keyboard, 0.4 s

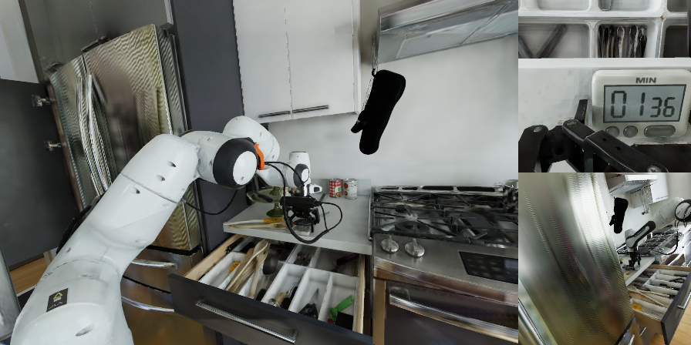R 147 426 864, -1 100 1, -89 -2 46, 87. Camera 431, -2 17 98, 100 9 0

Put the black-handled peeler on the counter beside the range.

> a3 r21 s6 x4
